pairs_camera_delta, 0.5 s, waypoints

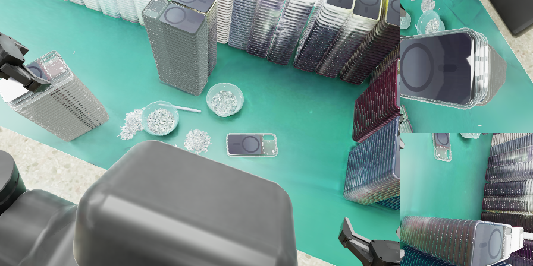R 358 184 622, 8 -53 84, 99 10 -4, 107. L -364 -140 670, 30 15 94, -60 -73 31, 106. Camera 854, 0 -38 -92

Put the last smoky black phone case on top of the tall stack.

L: position x=+37 y=+3 z=-34 rotation rx=+0.1 ry=-0.1 rz=+0.3 grip=+1
